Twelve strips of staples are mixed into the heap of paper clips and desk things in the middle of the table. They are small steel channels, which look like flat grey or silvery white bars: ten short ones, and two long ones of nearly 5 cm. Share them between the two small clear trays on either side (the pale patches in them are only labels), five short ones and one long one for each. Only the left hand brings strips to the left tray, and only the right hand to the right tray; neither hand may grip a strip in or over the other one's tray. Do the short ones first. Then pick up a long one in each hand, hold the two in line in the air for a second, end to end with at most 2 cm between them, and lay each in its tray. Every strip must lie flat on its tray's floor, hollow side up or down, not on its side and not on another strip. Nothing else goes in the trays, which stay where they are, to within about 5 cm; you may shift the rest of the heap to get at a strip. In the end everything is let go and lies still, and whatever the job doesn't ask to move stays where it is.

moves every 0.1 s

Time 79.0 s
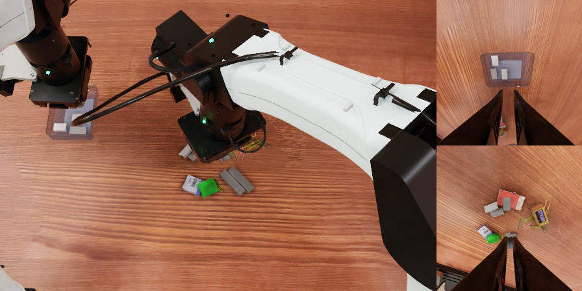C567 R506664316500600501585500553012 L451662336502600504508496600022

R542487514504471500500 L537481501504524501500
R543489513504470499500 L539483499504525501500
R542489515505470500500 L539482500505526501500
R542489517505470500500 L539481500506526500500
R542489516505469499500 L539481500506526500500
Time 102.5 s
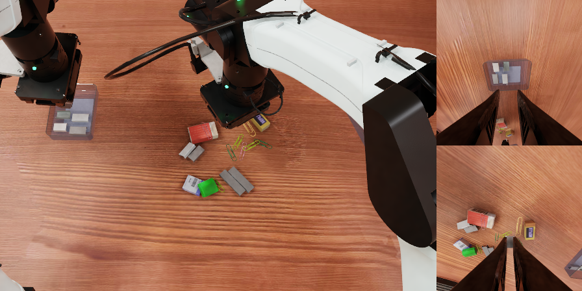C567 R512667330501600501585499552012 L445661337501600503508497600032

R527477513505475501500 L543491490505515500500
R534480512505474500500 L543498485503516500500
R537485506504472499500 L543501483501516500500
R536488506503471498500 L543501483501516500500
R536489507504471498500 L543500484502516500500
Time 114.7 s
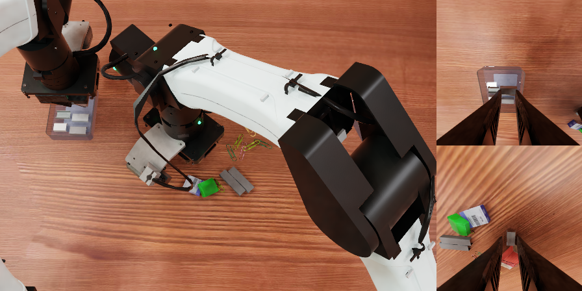C567 R491675320502600500424501565025 L447669339500600503600500498025

R499505501500503501500 L501516500497500499500
R500502501 L501517498496500499500
R501502500 L501511498
R501502500 L501507499
R501502500 L501504500
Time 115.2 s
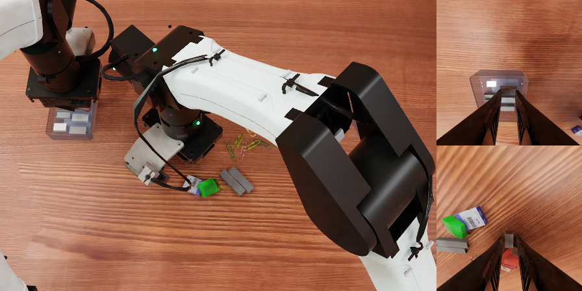C567 R490676321501600500425500566025 L447673339501600501600499498025

R502502500 L501503499
R502502500 L501503499
R502501500 L501503499
L500503499
hold
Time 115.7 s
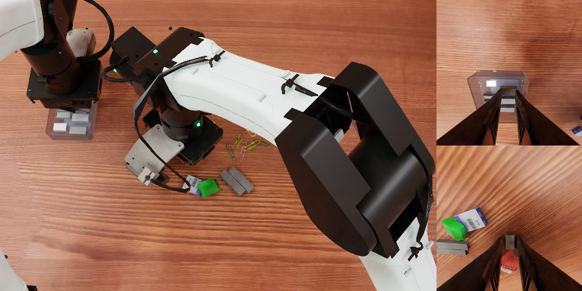C567 R490676321501600500426501567025 L447674339501600500600499498025

R501499501500500500483 L500500500500500500514
R500499501501500500483 L500500500500500500507
R500499501501500500494
hold
hold
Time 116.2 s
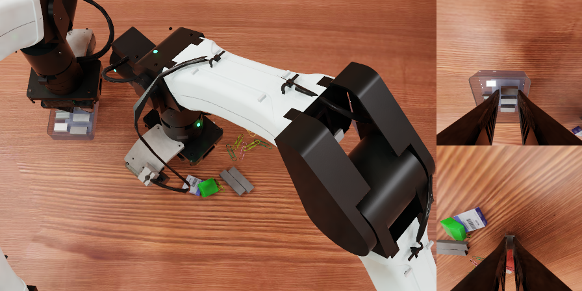C567 R490676321501600500426501567011 L447674339501600500600499498032

hold
R501499500500500500505
R500491501501500501500 L500492501502500500500
R499483501502500502500 L500484502504500500500
R499474502504500503500 L500476502505500500500
R498465502505500505500 L500469502507500500500
R498457507505501505500 L500466503508500500500
R499454511504503504500 L500467503508500500500
R510462517504505504500 L500477501505500500500
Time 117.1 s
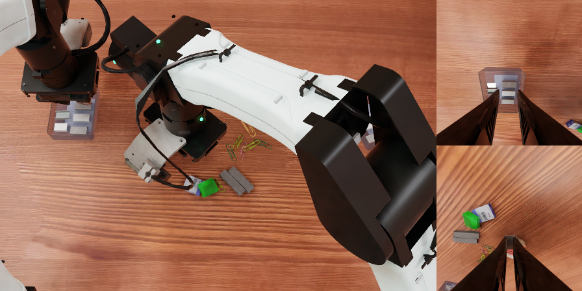C567 R491669320500600501426500568012 L447668340501600505600499498032

R519467521506507505500 L500483501504500500500
R532472521505508504500 L506478503502503500500
R538478517504508502500 L513470506501506500500
R538484515504506502500 L525469505504510500526
R538487514504505502500 L536473504507513500526
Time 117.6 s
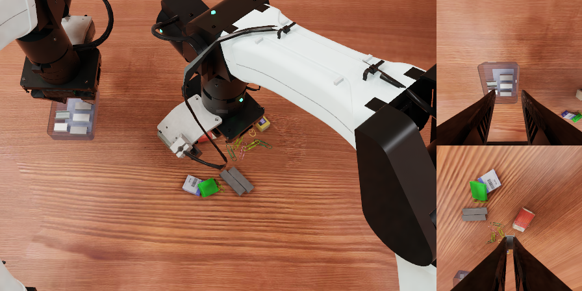C567 R505664326498600503436497577012 L451665338501600501600499494051

R539486514504505501500 L543480492506515500513
R538486515504505501500 L543481486506515500500
R538486515504504501500 L541483483505515500500
R538487515504504501500 L540485484505515500500
R539487515505504501500 L540487484505515500500
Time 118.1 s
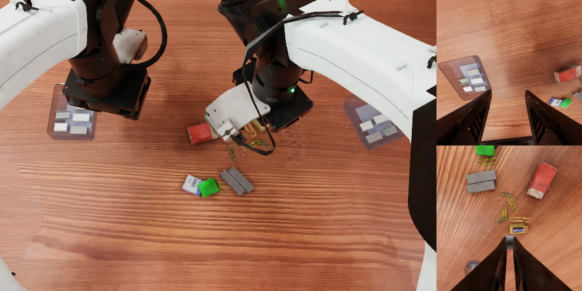C567 R522664330499600503445497583012 L467663331502600502596499473058

R539488515505504501500 L540487484505515499500
R539488514504504500500 L540487484505514499500
R539488514504504500500 L540487484505514499500
R539489514505503500500 L540487483505514499500
R540489514505503500500 L540487483505514499500
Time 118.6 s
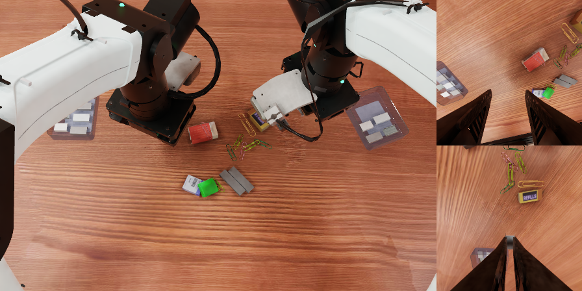C567 R539664334499600505454495589012 L483663323502600502589499454058

R540488514504503500500 L540487483505513498500
R540489514504504499500 L540488483505513498500
R540490514504504499500 L540488483505512498500
R540490514504503499500 L541488483505512498500
R536497509503503499500 L541489484505512498500
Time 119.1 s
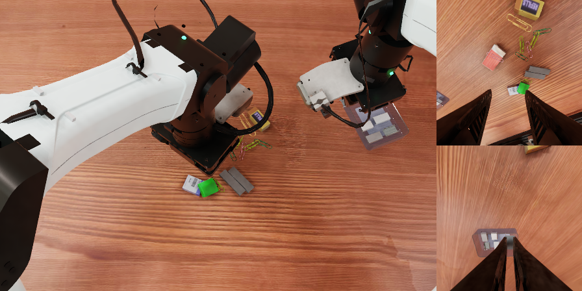C567 R556664338499600506464495593012 L498663313503600502577499437058

R530504506501502499500 L540489487505511497500
R520504502 L531489495505507497500
R511510499499498499500 L525497497503506498500
R505515496498497499500 L519504497502505500500
R503518494496498499500 L518507495501505501500
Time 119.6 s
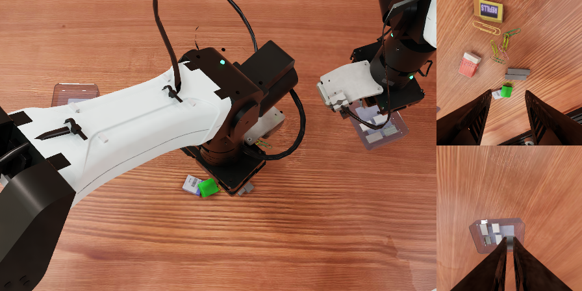C567 R562666338500600506467494594012 L506664308504600503570499429058

R503514495497498499500 L515503497502504500500
R503508498 L510502499502503500500
R503503499 L507501500
R503501501 L505504499
R503501501 L503506498501501501500
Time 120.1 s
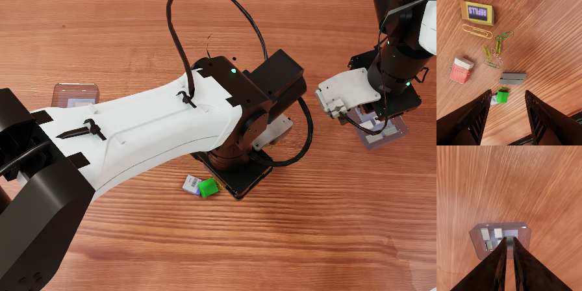C567 R562670336500600504467496594012 L508667308504600503568499427058

R502501501 L500508495
R502501501 L500509495499501502500
R502501501 L500507495
R502501501 L501504496
L502502497
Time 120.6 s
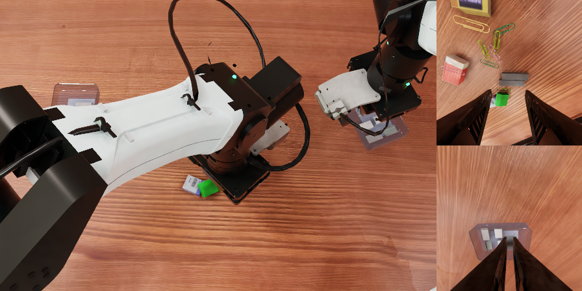C567 R562670336500600503465497594012 L507670307502600501568499427058

L502500498
L502500498
L502500498
L502500498
L502500498
L501500498
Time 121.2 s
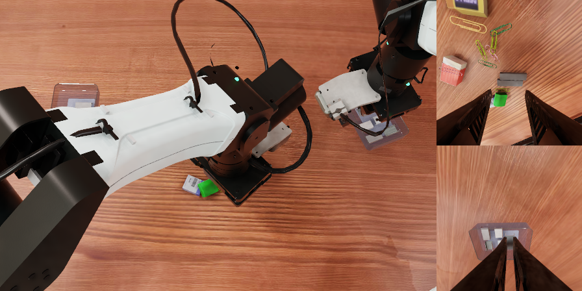C567 R562670336500600503464497593012 L508670306502600501568499426058

hold
hold
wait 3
R500505501499501499500 L501507501500500501500
R500512501498502499500 L501514502499500502500
R500514501 L500516501
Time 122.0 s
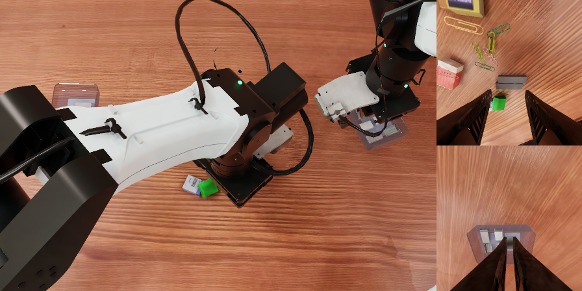C567 R563673336501600502464499593012 L508672306502600501567500426058

R500512502499502500500 L499514500
R500506501 L499507500
R500504499 L499504500
L499503500
L499502500
L499502500
L499502500
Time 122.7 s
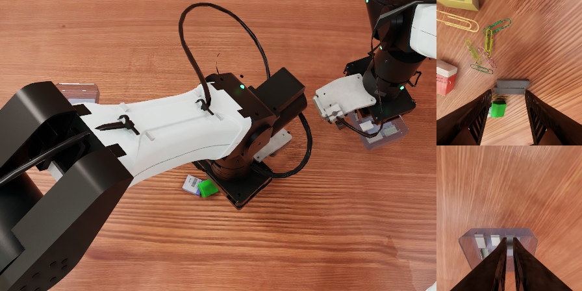C567 R563675337501600501465499594012 L508675306501600501567500426058

hold
hold
hold
hold
hold
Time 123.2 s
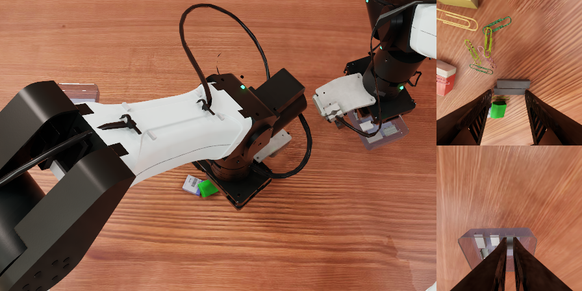C567 R563675337501600501466499594012 L508675306501600500567500426058

hold
R500501499499500500514
R500501499499500500507
hold
hold
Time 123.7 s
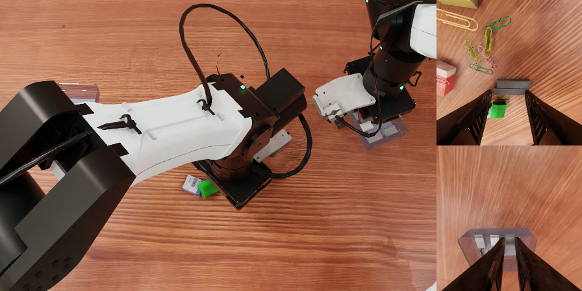C567 R563675337501600501466499594019 L508675306501600500567500426058

hold
hold
hold
R500491501502500500500 L500500500500499500482
R500483502504500500500 L500500500500499500482
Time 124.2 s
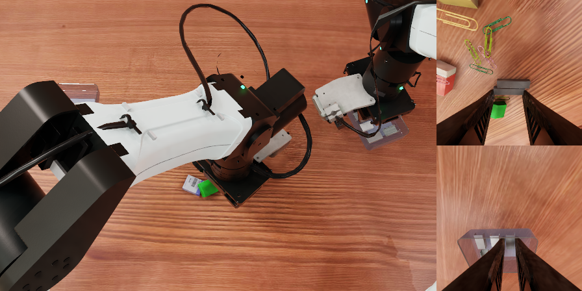C567 R563675337501600501466500594019 L508675306501600500567500426047

R500475503506500501500 L500500500500500500491
R500468503507500501500 L500500500500500500494
R499466504508500501500 L500500500500500500494
R499470504508500501500 L500500500500500500494
R499473509505505501500 L500500500500500500504
